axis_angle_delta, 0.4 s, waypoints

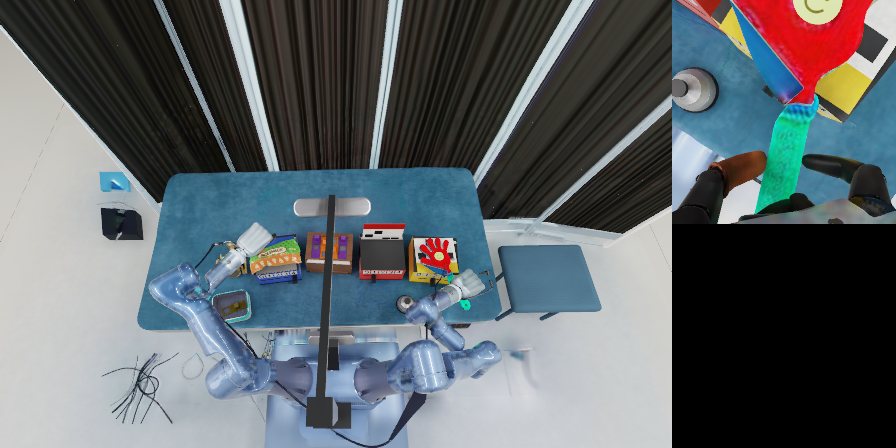R 307 -422 156, 22 14 -97, 55 -84 0, 26, tips 3 101 111, -8 125 134, -13 79 74, -29 84 66, -47 88 59. L 448 237 209, 18 -18 -97, 68 -69 25, 25, tips -2 102 112, 15 127 134, 23 76 91, 36 81 75, 55 88 71. Camera -86 -26 1383, 46 1 -89, -1 -100 -2

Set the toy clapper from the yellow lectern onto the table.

right position: -3.3 -12.2 -0.1; rotation: 0.07 -0.34 -0.94 13.8; gripper: 0.0; index: 0.0 0.1 0.0
left position: 0.0 0.0 0.0; gripper: 3.0; thumb: 0.0 0.0 0.0; index: 0.0 0.0 0.0
